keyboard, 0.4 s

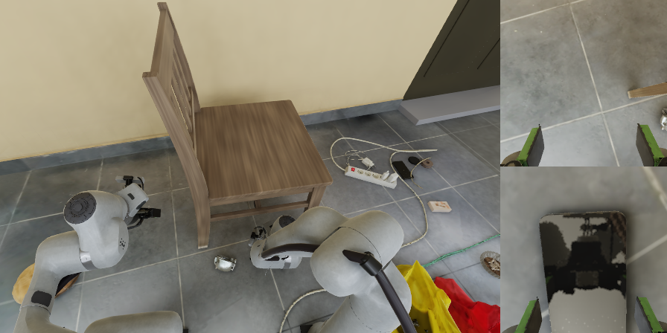R 113 1128 445, -13 99 4, 29 0 96, 88. L -357 760 443, -1 88 48, 100 -1 2, 88. Camera 1146, 2 75 66, 100 -2 0

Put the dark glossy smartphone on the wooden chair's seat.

R> f9
